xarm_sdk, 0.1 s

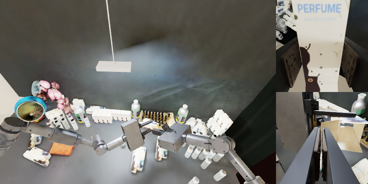R 456 -93 312, 51 67 -54, 70 -69 -19, 1. L 524 -81 266, 50 -87 1, 49 29 82, 36. Base. Camera 83 0 912, 75 0 -66, 1 -100 1
right.set_servo_cartesian([455.7, -92.7, 312.2, -160.9, -55.0, 29.6])
right.set_gripper_position(12)
left.set_servo_cartesian([524.0, -81.0, 266.4, 89.1, 34.9, 29.3])
left.set_gripper_position(397)
base.move(0.0, 0.0, 0.0)

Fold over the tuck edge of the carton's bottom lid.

right.set_servo_cartesian([458.2, -87.8, 309.4, -152.7, -55.1, 29.7])
right.set_gripper_position(0)
left.set_servo_cartesian([524.9, -80.3, 263.9, 89.4, 35.1, 29.7])
left.set_gripper_position(359)
base.move(-0.1, -0.1, 0.0)
